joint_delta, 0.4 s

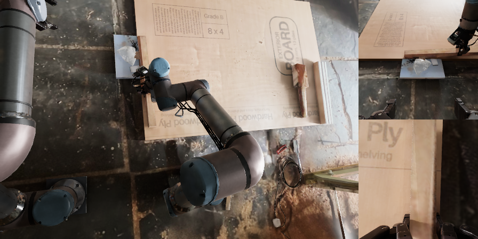R joints 102 -71 113 -128 -89 7, 467 -66 49, -7 -1 -100, -11 99 0, 40. L joints 92 -65 72 -98 -128 270, 672 300 312, 3 -61 -79, -100 -5 0, 88. Camera 181 101 1122, 14 -29 -95, -5 -96 28

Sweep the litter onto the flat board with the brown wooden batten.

R523508489502503538460 L500500500500500500501
